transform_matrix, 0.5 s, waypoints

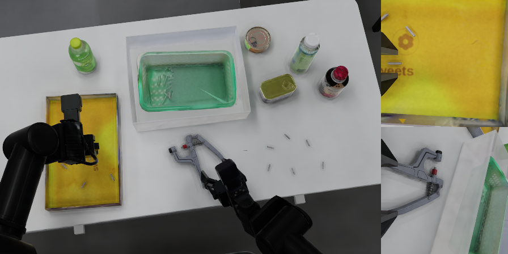R 394 -61 37, 69 34 -64, 45 -90 0, 59. L 466 289 51, 11 0 -99, 5 -100 0, 24. Camera 144 24 1368, 27 -2 -96, -7 -100 0
right matrix: 0.574 0.446 0.687 0.394 0.285 -0.895 0.342 -0.061 0.767 -0.001 -0.641 0.037; gripper: 0.059
left matrix: 0.993 0.050 0.109 0.466 0.050 -0.999 0.002 0.289 0.109 0.004 -0.994 0.051; gripper: 0.024

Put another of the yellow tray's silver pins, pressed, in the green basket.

right matrix: 0.580 0.430 0.691 0.407 0.276 -0.903 0.330 -0.056 0.766 -0.001 -0.643 0.031; gripper: 0.107
left matrix: 0.993 0.051 0.108 0.475 0.051 -0.999 0.004 0.291 0.108 0.001 -0.994 0.035; gripper: 0.016
